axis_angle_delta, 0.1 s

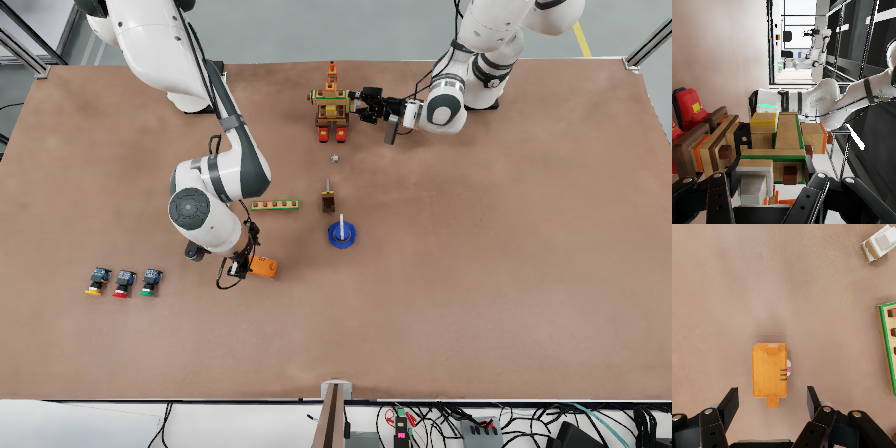R 634 -219 121, 0 1 -100, -98 20 0, 71. L 133 53 142, -25 -97 0, 1 -1 100, 63. Camera 826 28 928, -33 -2 -94, 0 100 -2

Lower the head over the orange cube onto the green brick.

right position: 1.0 0.3 -1.9; rotation: -0.77 0.01 -0.64 2.5; gripper: 7.1
left gripper: 2.3
